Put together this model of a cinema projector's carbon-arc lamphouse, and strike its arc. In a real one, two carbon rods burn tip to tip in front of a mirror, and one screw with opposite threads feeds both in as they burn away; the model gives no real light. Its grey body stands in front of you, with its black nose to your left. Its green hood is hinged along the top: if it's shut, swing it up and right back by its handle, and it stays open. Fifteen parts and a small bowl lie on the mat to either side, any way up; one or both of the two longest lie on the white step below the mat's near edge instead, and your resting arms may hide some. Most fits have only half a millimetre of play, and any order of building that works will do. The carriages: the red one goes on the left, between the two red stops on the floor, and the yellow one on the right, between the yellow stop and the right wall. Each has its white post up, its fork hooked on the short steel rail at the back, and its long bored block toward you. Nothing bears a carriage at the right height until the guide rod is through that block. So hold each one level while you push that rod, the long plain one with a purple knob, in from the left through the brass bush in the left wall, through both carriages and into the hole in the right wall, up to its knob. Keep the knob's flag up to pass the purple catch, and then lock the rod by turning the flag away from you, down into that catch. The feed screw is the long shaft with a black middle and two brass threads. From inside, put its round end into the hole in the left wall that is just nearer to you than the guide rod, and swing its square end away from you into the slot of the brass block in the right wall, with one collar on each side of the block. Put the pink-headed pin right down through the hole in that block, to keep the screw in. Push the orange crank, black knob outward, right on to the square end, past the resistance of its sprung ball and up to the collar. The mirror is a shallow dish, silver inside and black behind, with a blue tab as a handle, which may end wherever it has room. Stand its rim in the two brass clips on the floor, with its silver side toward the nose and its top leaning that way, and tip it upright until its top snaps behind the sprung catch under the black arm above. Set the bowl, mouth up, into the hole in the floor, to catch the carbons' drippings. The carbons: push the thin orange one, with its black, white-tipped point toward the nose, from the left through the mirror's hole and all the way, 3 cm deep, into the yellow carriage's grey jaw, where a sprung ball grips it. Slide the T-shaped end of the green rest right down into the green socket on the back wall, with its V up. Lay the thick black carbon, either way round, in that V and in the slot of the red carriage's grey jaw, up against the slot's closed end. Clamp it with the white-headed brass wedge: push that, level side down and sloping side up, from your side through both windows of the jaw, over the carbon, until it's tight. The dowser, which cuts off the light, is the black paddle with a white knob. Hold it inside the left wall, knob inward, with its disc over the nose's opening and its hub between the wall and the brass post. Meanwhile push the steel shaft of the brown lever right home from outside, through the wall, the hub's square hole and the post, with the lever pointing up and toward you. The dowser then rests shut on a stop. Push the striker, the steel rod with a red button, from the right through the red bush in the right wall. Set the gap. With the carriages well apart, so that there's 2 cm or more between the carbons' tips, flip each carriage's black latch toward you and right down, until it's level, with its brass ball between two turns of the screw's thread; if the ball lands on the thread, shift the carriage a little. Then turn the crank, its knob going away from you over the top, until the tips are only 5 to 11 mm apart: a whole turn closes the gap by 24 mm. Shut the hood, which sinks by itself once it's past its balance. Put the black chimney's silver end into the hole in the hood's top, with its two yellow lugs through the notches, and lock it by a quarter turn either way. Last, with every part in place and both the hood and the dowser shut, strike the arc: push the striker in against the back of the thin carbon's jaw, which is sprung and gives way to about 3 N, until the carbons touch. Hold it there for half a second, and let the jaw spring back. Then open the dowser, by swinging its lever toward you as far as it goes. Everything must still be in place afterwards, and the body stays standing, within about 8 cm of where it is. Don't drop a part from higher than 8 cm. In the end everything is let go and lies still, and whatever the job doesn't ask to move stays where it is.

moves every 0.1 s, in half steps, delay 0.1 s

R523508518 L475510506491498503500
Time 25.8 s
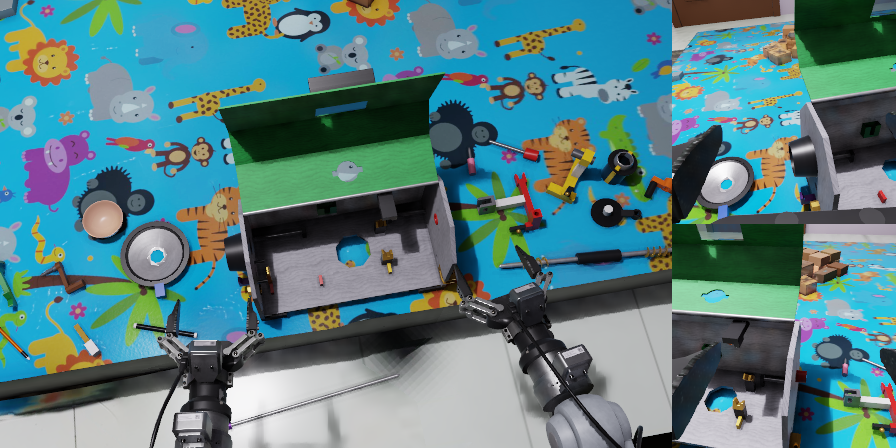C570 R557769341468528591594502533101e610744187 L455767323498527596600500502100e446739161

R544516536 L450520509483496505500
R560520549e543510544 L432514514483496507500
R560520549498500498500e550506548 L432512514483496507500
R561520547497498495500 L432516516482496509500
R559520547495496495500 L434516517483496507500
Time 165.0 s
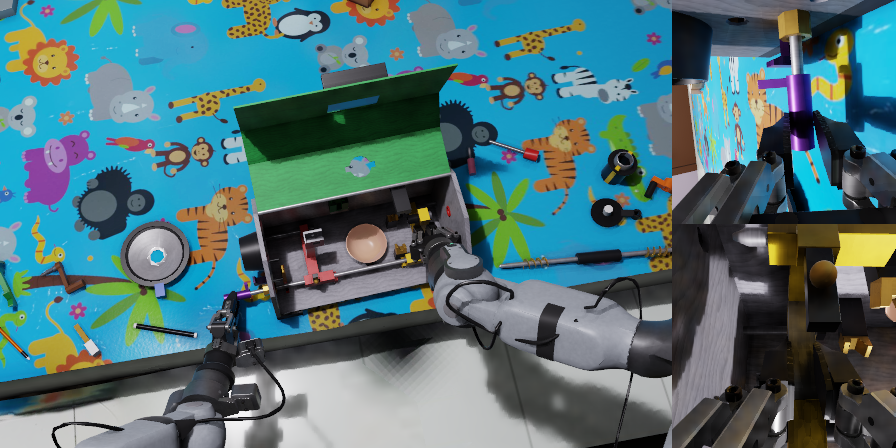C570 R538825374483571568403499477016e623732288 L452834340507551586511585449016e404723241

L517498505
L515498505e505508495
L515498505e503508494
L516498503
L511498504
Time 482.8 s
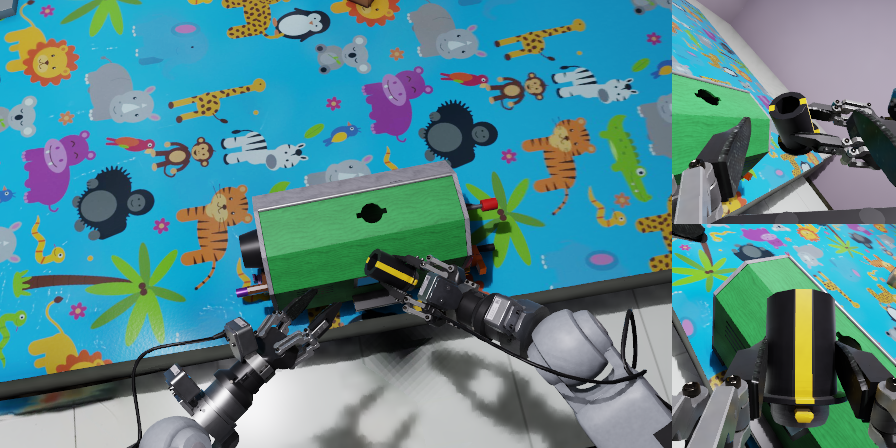C570 R516771333428547551544474586044e629749225 L499763321570497572546425453067e392705222

R472490487500502512490 L494510499
R468490486500502512490 L496506499
R468494484498502512490 L496506499
R476496488498502510490 L496506499
R482498489497502508490 L496506499
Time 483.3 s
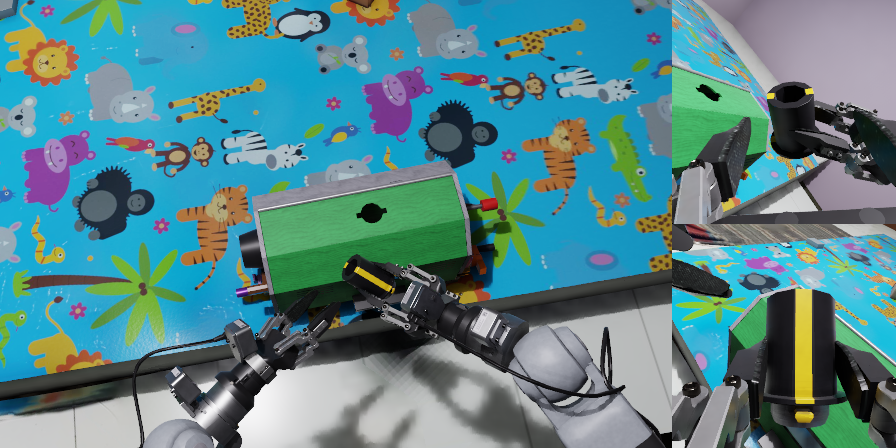C570 R510768331425540553548478585044e623752221 L499763321569497572545423454067e393707221

R483496491499500506490 L496506497
R485496493499500506490 L496506497e502508486
R485496493499500506490 L496506499e502510486
R483496491499502506490 L496506501
R487498492 L496506499
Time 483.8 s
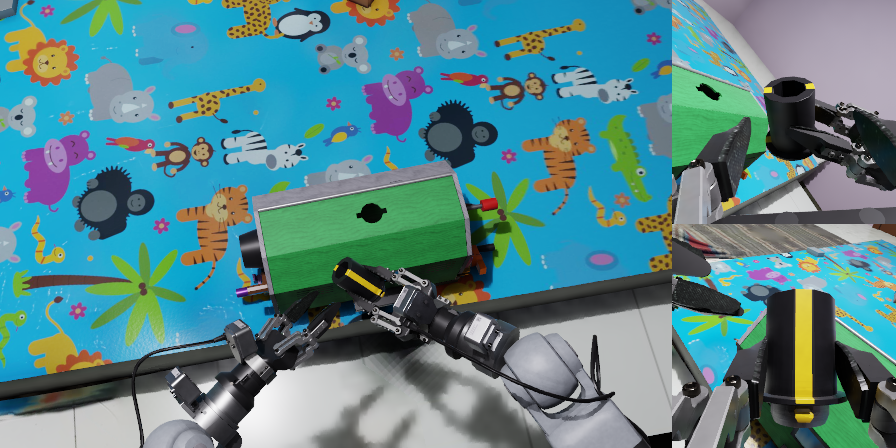C570 R506767329424537554551482584044e620753219 L498764321569497572545423454067e393708219

R493498493 L498504498
R496496497 L498504498
R498496498 L498504500
L498504500
L498504498
L498504498
L498504500
hold
hold
L498504500
L498504500
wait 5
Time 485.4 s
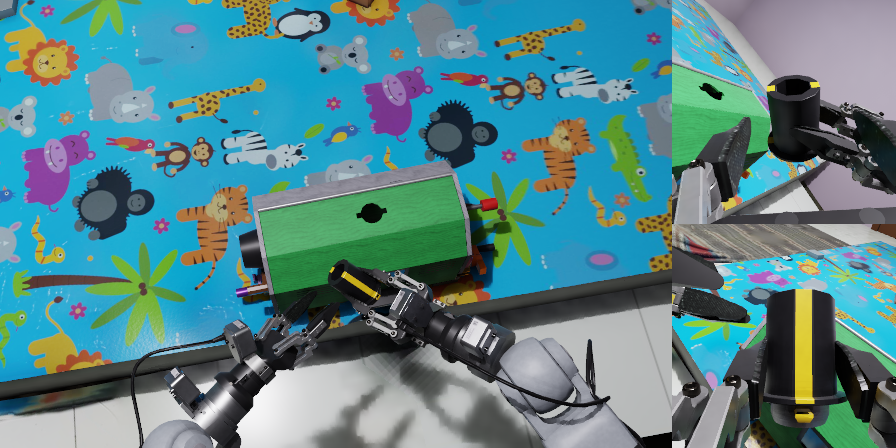C570 R505767328424536554551482584044e620753218 L498764321569498572545423454067e393709220

L514502515
L525504529
L529498533
L521496528
L517496521e509522504
L515496519e510520500
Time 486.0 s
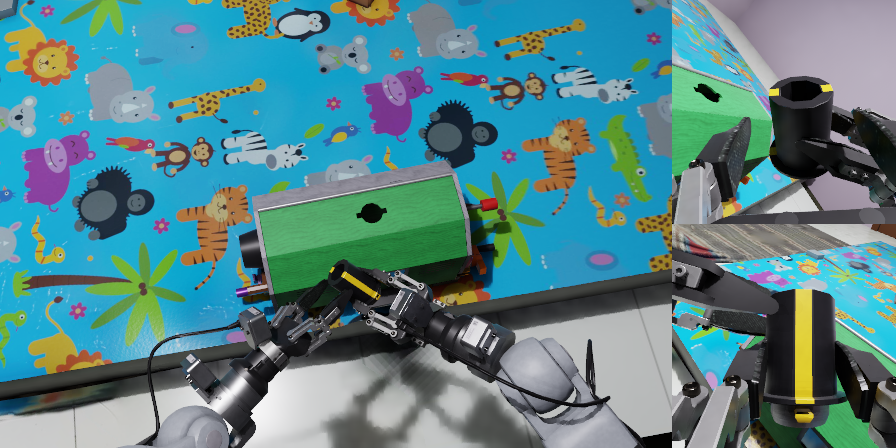C570 R505767328424536554551482584044e620753218 L503765327569498572545423455067e395713223

L509498516
L510498512
L510500510
L510498512
L510496514
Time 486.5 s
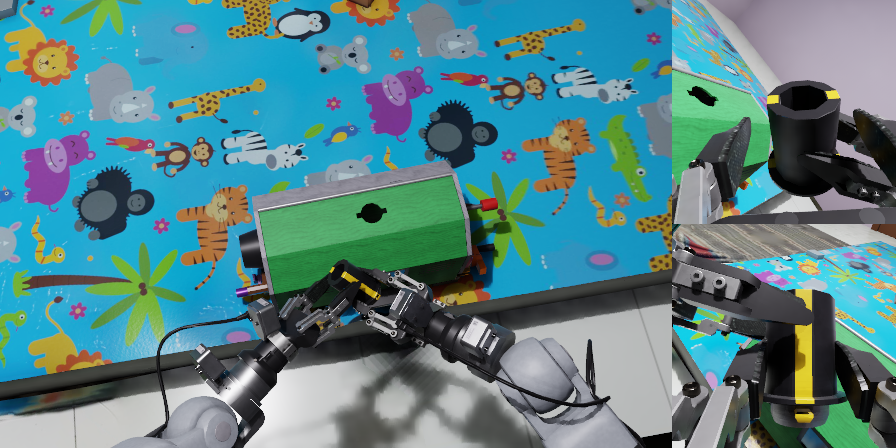C570 R505767328424536554551482584044e620753218 L506766330569498572545423455067e397717224

L506494509
L503494505
L500496502
L500496502
L502496502
L502496502
L500496502
L500496502
L500496502
L500496502
L502496502
L500496502
hold
L500498502500500500460
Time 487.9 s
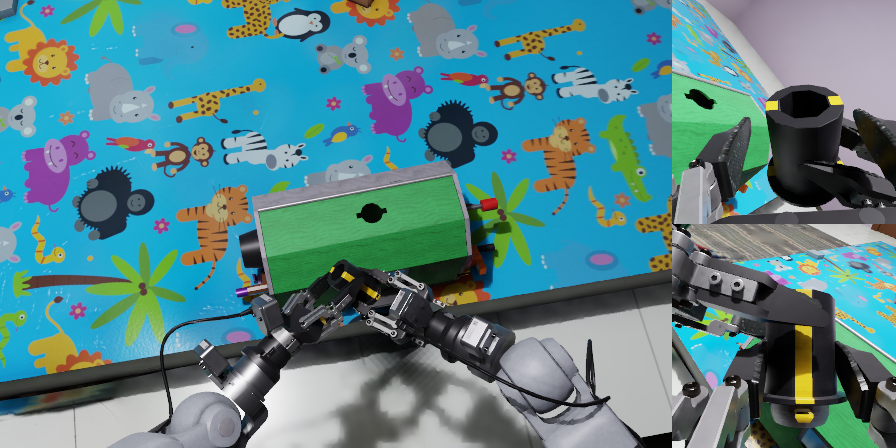C570 R505767328424536554551482584044e620753218 L507765331569498572545423455067e397717225

L500498502500500500460
L500498500500498500460
L500500502500498500460
L500500502500500500460
L500500502500500500460
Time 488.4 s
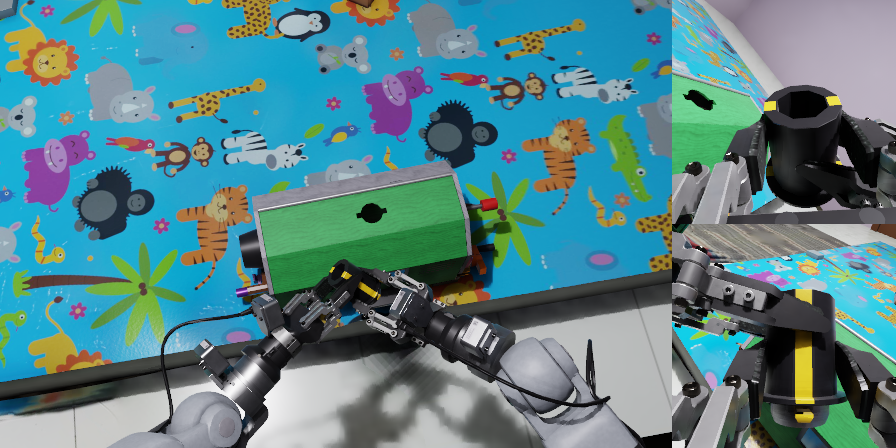C570 R505767328424536554551482584044e620753218 L507765331569498572546423454044e397717225

hold
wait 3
R500500500500500502524
R500500500500500502524
R500502500500500500521
R502504502500500500506
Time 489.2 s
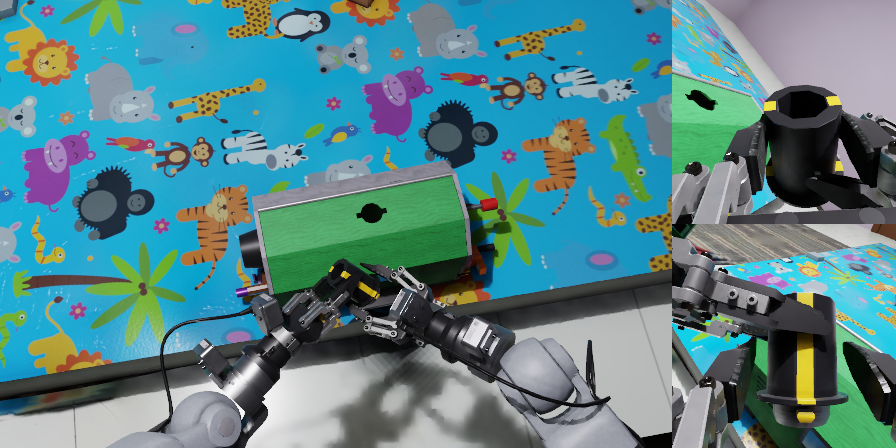C570 R505767328423535554551482584063e620753217 L507765331569498573546423455044e397717225

hold
hold
hold
R523492486
R546480470
R559476466498502498500
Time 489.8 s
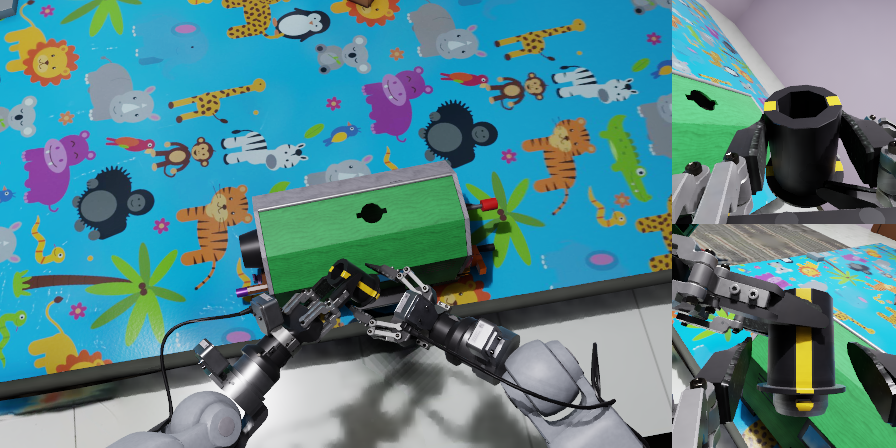C570 R508766326423535554551483584066e621752215 L507765331569498573546424455044e397717225

R560476468
R564494495492510497500 L504502511501492508490
R565514522487518494500 L506506523499484516490
R558518530487520494500 L511500520501486516490
R553518532487520494500 L511498520501488516490e510518500
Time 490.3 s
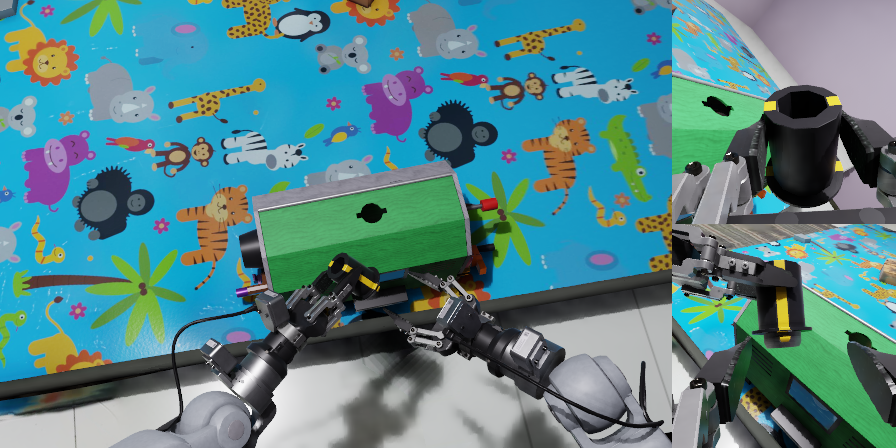C570 R524765325429542557557487581066e628745207 L507767335563504578555427459044e398718226

R557520536487520494500 L510502524499486516490e514524500
R558518539487520494500 L508502524499486516490
R560520541487522494500 L510504522501486516490
R560520541487522494500e502506521 L510502524501486518490
R558520539487522494500e547482543 L512502522501486516490
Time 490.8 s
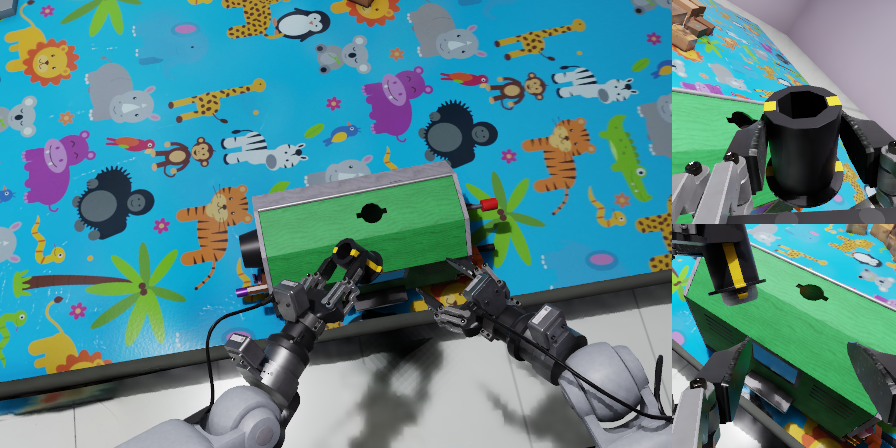C570 R539771334444554563572495569066e629744210 L508769342549515586573440469044e402724230

R560520539487520492500 L510500524501486516490e526536513
R558526537485518491500 L510504524499486518490e530538513
R558526537486518489500e592426589 L506504523499484516490
R559526535486520489500e569434581 L508504522501484516490
R558524537487518492500 L510506524501486518490
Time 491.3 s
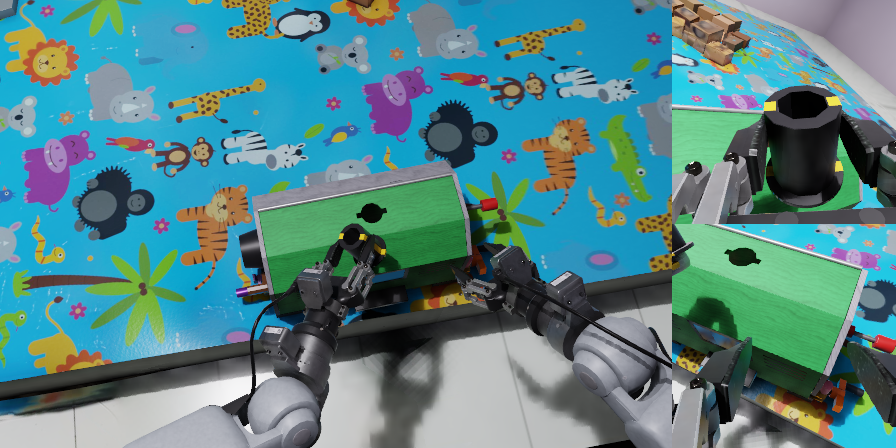C570 R553776342459565564583498555066e645733225 L510769348535521591585451479044e408731235

R558524539487518494500 L508508526499486518490
R562524539487518492500e529458554 L503508527501486518490
R564522542491514492500e526460547 L508506526501486518490
R562522541493512495500 L506510523499486518490
R546518528495510495500 L505506517500490510490
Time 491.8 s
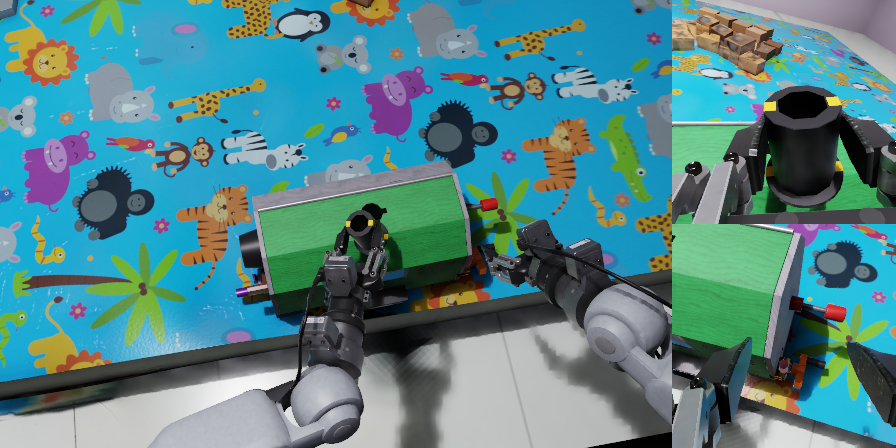C570 R568783351471573561590499543066e653723237 L511771354519525595594466491044e418739243

R546514528496506497500e521460528 L503506519500490512490
R551518533e529442533 L500510522499488518490
R570524543499504496500 L506506525501486518490
R548520527497504495500 L503506519502490513490e536520514
R542516526e516458527 L503506517500492510490
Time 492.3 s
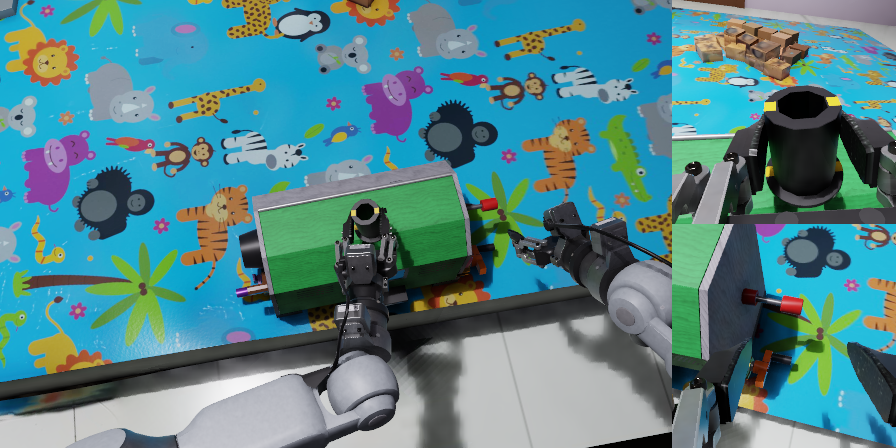C570 R581788360476576560592499538066e657715243 L513771360505527596598479501044e428744251

R542516528e519444530 L497510516500488512490
R550518527 L501508516500490512490
R537516521 L502508514500492510490
R529510517 L498504512501494508490e527516499
R525506517e507472516 L501506508499496508490e526518492
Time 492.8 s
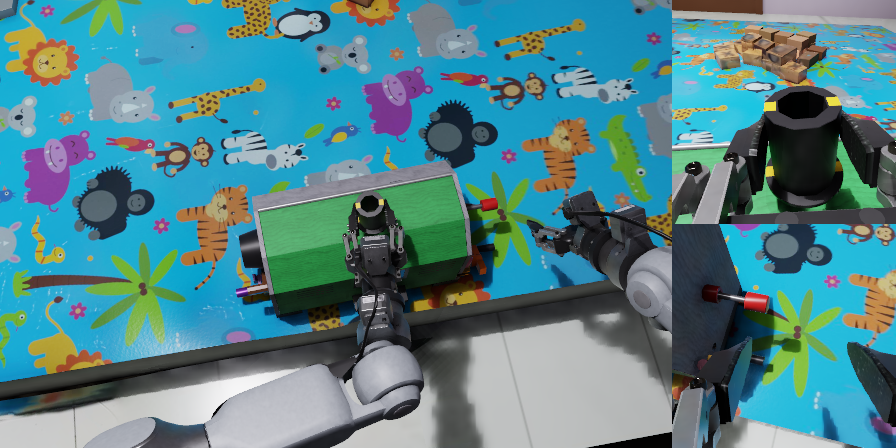C570 R590791365476576560592499539066e659708247 L513772364495526596599488508044e436747254

R514504511e509468518 L495508503
R508502503 L497508508499494506490
L498506512500490510490
L502506514500490510490e543520499
L501506516500492510490e541520495
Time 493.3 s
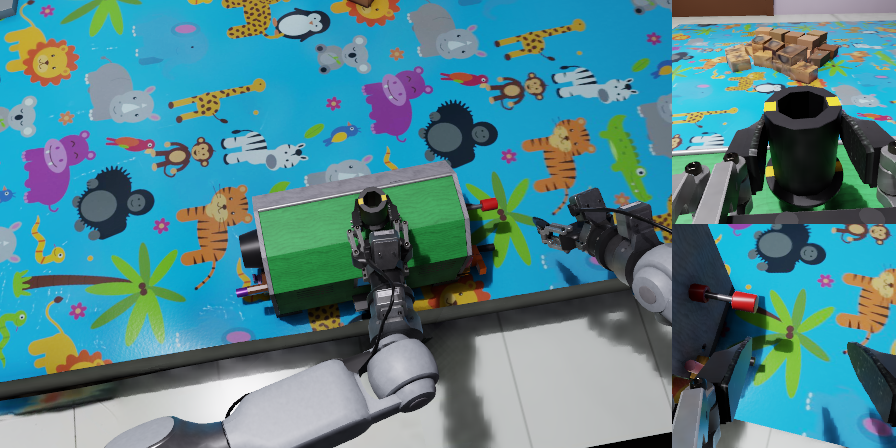C570 R591792366476576560592499538066e660704250 L514773365489527596599494513044e442750255

Re505482509 L496512513498490510490
Re504480511 L496510509498492510490
L497506506501496506490
L495504503e508508489
L496504499e506508489
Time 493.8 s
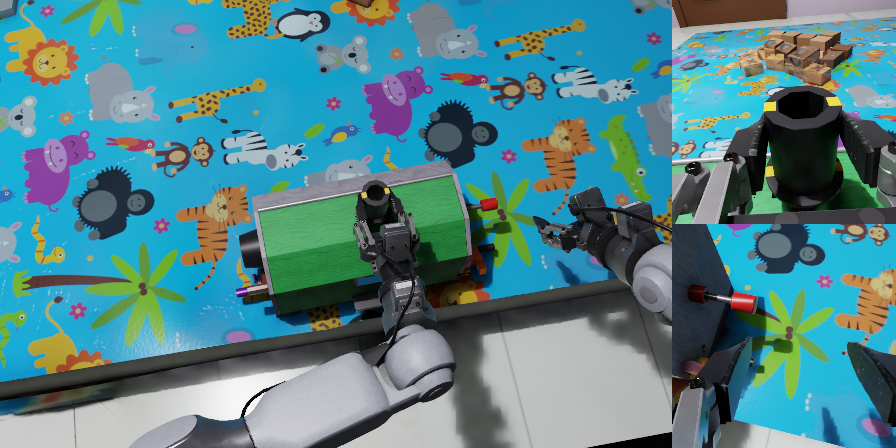C570 R591792366476576560592499538066e661702251 L514773368483525595598500518044e448752255

L496508497
L496504499
L498504500
L498504500
L498504500
L496504499
L496504499
L496504497
L498504498
L498504500
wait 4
L498506500498500500490
L498512500
L498516500
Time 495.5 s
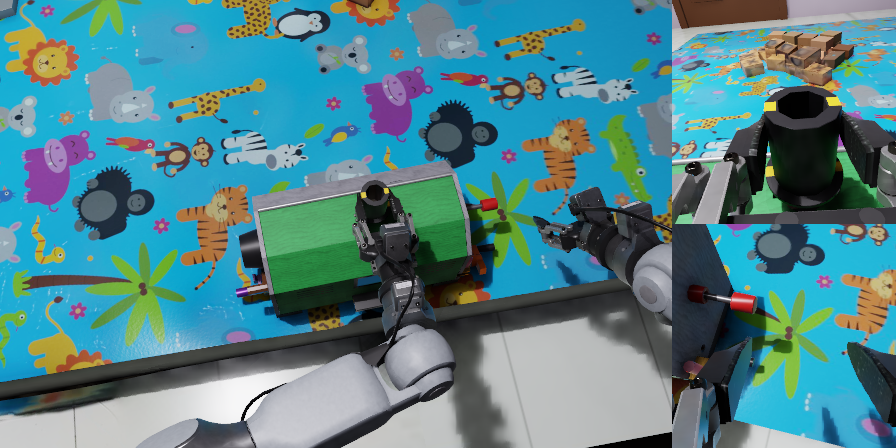C570 R591792366476576560592498538066e661702251 L514775368483526595598500518044e449754253

L498516500e507512481
L500514498e510514477
L498516498
L498516500
L498512500
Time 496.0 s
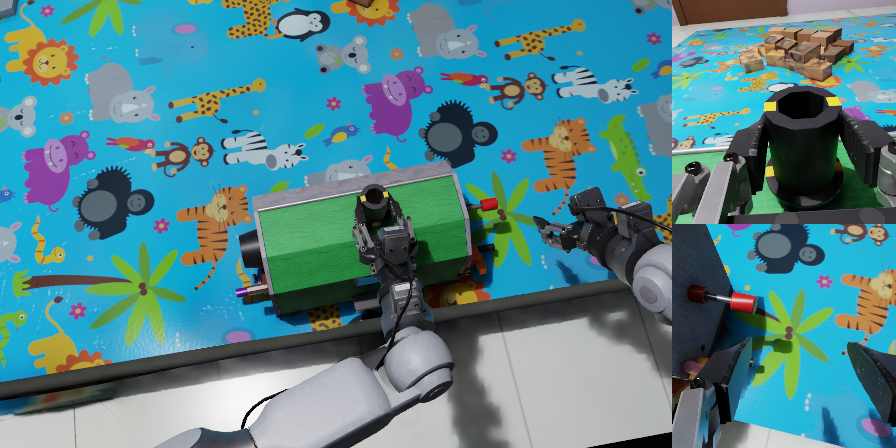C570 R591792366476576560592498538066e661702251 L514778368482526595598500518044e451755251

L500512498
L500514498
L500516498e507510483
L500516498e507510483
L498512498
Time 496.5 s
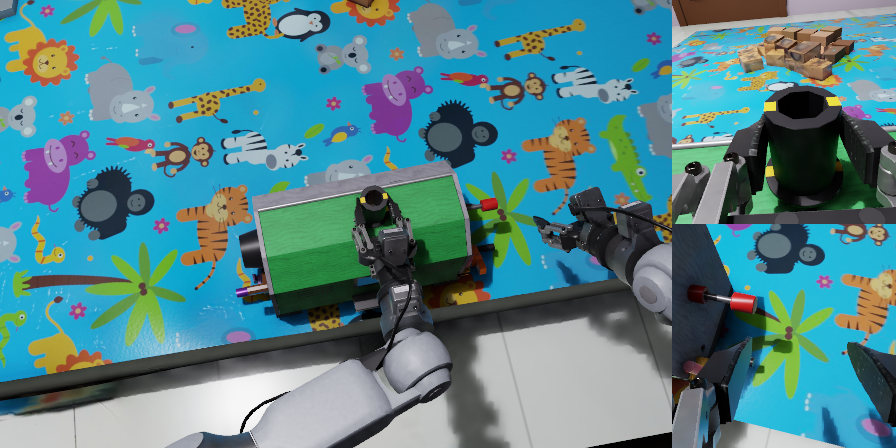C570 R591792366476576560592498538066e661702251 L514780368483526595598501518044e451756250

L500506498
L500504498
L500504498
L500504498
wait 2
L500504498
L500504498
L500506498
L500508498
L500508498
L500508498
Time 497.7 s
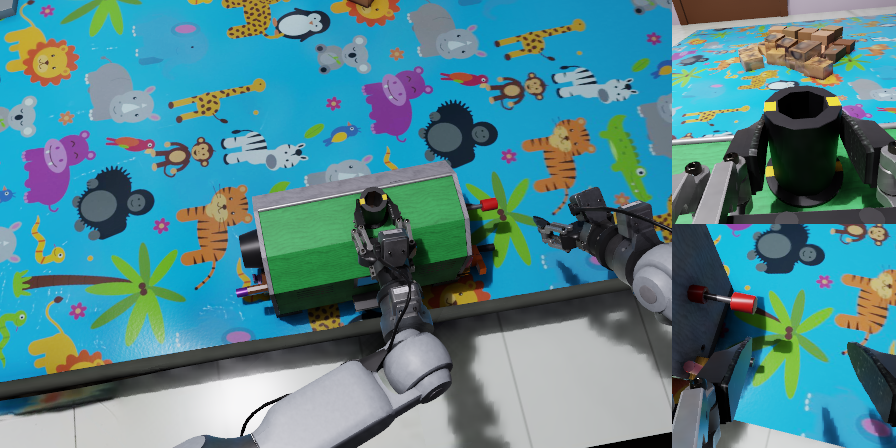C570 R591792366476576560592498538066e661702251 L513781368482525595598500518044e452756249

L500500500
hold
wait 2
L502502500500514500490
L504502501500528500490
L504502499500534500490
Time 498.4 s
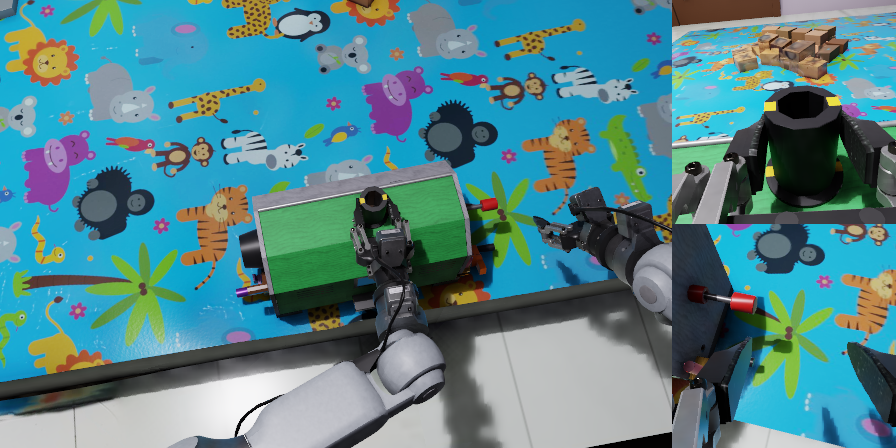C570 R591792366476576560592498538066e661702251 L514781369491525596600500509044e446754248

L504500499500534500490
L504500499500534500490
L502502498500534500490
L502502498500534502490
L502502498500532502490
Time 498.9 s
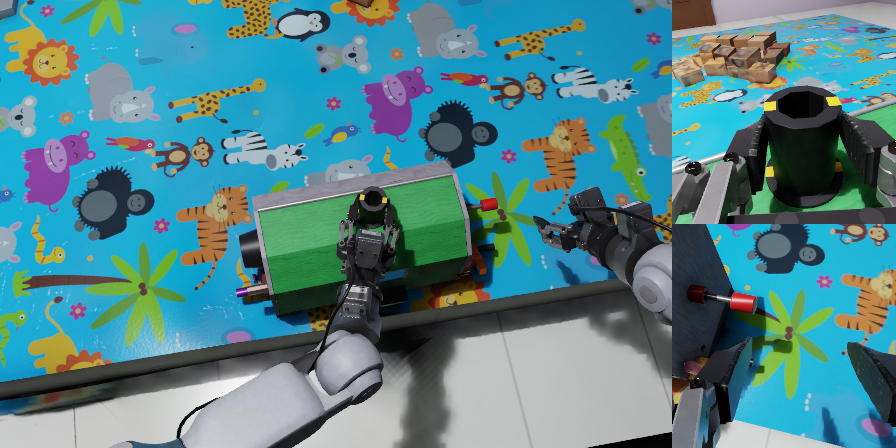C570 R591792366476576560592498538066e661702251 L515781369518525595598500481044e429747246

L502502498500532502490
L502502498500534502490
L500502498500534502490e463468493
L500502498502532502490e468472496
L500502498502532500490
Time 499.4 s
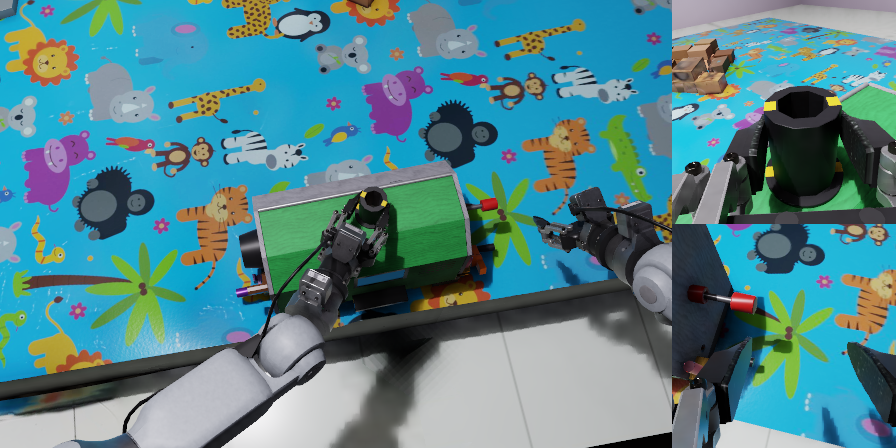C570 R591792366476576560592498538066e661702251 L517781368548525584587500450044e416737245

L500502498500534502490
L500502500500534502490
L500502498502532502490
L500504498502532502490
L500504498500534502490
